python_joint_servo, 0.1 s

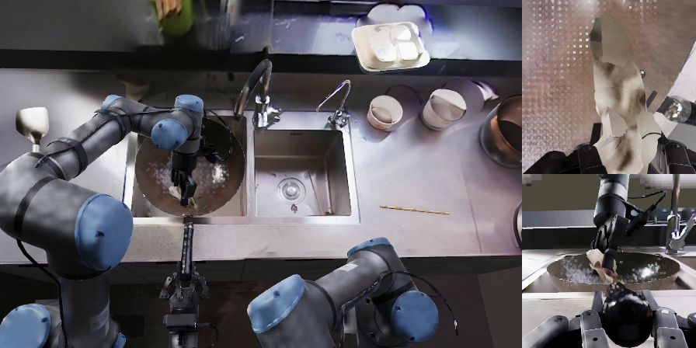R joints 24 -138 -93 -130 24 180, 158 117 259, 100 0 0, 0 -100 0, 36. L joints -111 -122 -94 -93 84 44, 364 141 237, -63 13 -77, -72 -48 50, 42. Camera 0 0 1396, 36 -9 -93, -4 -100 8
right.servo_j([0.424, -2.412, -1.618, -2.266, 0.424, 3.136])
right.gripper.move(0.036)
left.servo_j([-1.938, -2.138, -1.647, -1.616, 1.469, 0.768])
left.gripper.move(0.042)

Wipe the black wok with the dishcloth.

right.gripper.move(0.000)
left.servo_j([-1.956, -2.175, -1.579, -1.764, 1.544, 0.622])
left.gripper.move(0.002)
